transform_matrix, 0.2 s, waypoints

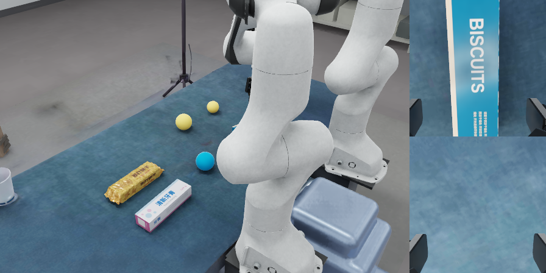R 475 -434 203, 0 0 -100, -86 50 0, 85. L 274 -161 136, 0 2 -100, -96 28 0, 85. Camera -287 849 836, 51 -63 -58, -78 -62 0
right matrix: -0.505 -0.863 -0.001 0.475 -0.863 0.505 -0.002 -0.434 0.002 0.000 -1.000 0.203; gripper: 0.085
left matrix: -0.280 -0.960 0.000 0.274 -0.960 0.280 0.018 -0.161 -0.017 0.005 -1.000 0.136; gripper: 0.085

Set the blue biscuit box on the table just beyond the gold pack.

right matrix: -0.506 -0.862 -0.002 0.475 -0.862 0.506 -0.002 -0.434 0.002 0.001 -1.000 0.203
left matrix: -0.274 -0.962 0.002 0.276 -0.962 0.274 0.001 -0.158 -0.002 -0.002 -1.000 0.065
